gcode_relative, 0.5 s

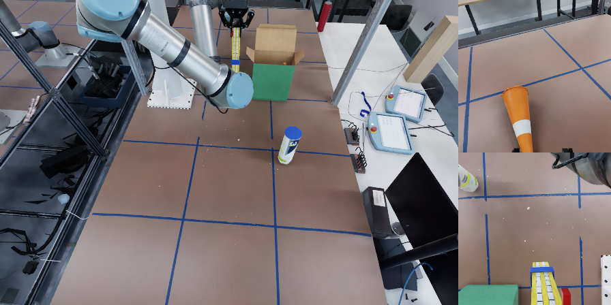R 384 -184 491, 0 0 -100, -100 2 0, 33. L 361 489 180, 16 74 -65, 95 -30 -12, 47. Camera 421 -1128 995, -4 57 -82, 100 7 0

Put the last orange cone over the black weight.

T1 G91 G1 X0.0 Y0.0 Z0.0 A0.0 B0.0 C0.0 S0.1
T2 G91 G1 X-7.3 Y28.7 Z-81.0 A3.9 B-4.6 C7.5 S47.8
